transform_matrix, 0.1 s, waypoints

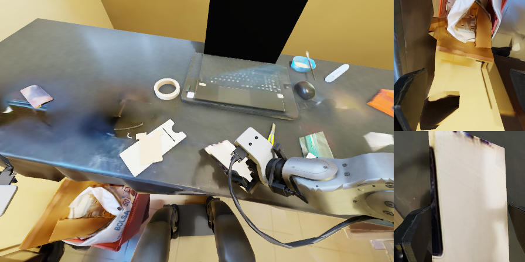R 221 -122 56, 35 33 -87, 64 -76 -3, 72. L 150 400 64, -2 15 -99, -100 -2 2, 78. Camera 153 3 381, 45 -6 -89, -4 -100 5
right matrix: 0.678 0.644 0.355 0.221 0.552 -0.765 0.332 -0.122 0.485 -0.029 -0.874 0.056; gripper: 0.072
left matrix: 0.013 -1.000 -0.022 0.150 -0.988 -0.016 0.153 0.400 -0.153 0.020 -0.988 0.064; gripper: 0.078

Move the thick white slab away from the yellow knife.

right matrix: 0.545 0.784 0.299 0.220 0.679 -0.621 0.391 -0.121 0.492 -0.010 -0.871 0.052; gripper: 0.060
left matrix: 0.082 -0.997 -0.015 0.177 -0.994 -0.083 0.071 0.362 -0.072 0.009 -0.997 0.070; gripper: 0.080
